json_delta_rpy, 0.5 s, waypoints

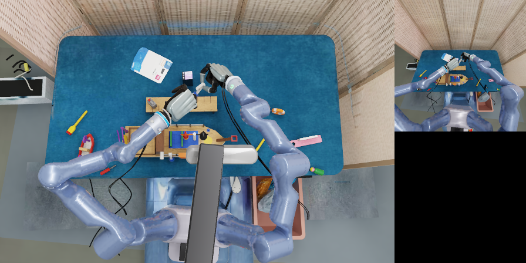R 548 7 285, -41 73 -54, 91 35 -22, 11, tips -31 87 128, -29 123 128, -28 83 92, -42 84 79, -72 98 93. L 467 91 345, 43 19 -88, 48 -88 5, 37, tips 17 78 125, 15 137 127, 15 85 84, 29 85 71, 58 99 87. Camera 167 9 1422, 17 1 -99, 6 -100 0

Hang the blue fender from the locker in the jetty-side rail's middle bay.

{"right": {"position": {"x": -37.7, "y": 28.0, "z": 10.5}, "rotation": {"roll": -9.2, "pitch": -10.8, "yaw": 26.9}, "grip": 0.00, "thumb": {"thumb_x": 0.0, "thumb_y": -0.1, "thumb_z": 0.1}, "little": {"little_x": 0.1, "little_y": -0.1, "little_z": -0.1}}, "left": {"position": {"x": 9.6, "y": 49.7, "z": 7.6}, "rotation": {"roll": -28.8, "pitch": 12.6, "yaw": 10.5}, "grip": 0.47, "thumb": {"thumb_x": -0.1, "thumb_y": 0.5, "thumb_z": -0.2}, "index": {"index_x": -0.1, "index_y": -0.9, "index_z": -0.2}}}
